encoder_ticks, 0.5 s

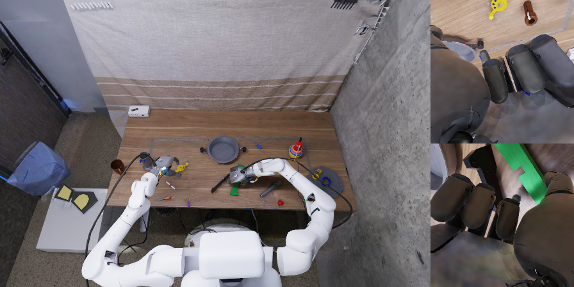R joints -5 -49 -66 -91 -71 53 3, 493 -73 26, 24 -8 -97, -29 -96 0, 44, tips -52 -138 233, -52 -191 234, -22 -142 136, 2 -144 130, 17 -149 127. L joints 76 67 -16 -134 12 24 -29, 487 254 211, 2 -27 -96, 96 27 -6, 58, tips -78 136 216, -78 204 217, -40 150 120, -16 154 117, 1 158 112. Camera -108 40 1402, 54 1 -84, -1 -100 -2
1989,1493,1297,1017,1240,2649,2083,44,-52,-138,233,-52,-191,234,-22,-142,136,2,-144,130,17,-149,127,2914,2814,1868,524,2183,2325,1718,58,-78,136,216,-78,204,217,-40,150,120,-16,154,117,1,158,112

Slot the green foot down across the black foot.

1984,1504,1290,1041,1213,2640,2058,0,-48,-148,231,-47,-180,231,-22,-142,136,2,-144,130,17,-149,127,2914,2814,1868,524,2183,2325,1718,60,-78,136,216,-78,204,217,-40,150,120,-16,154,117,1,158,112
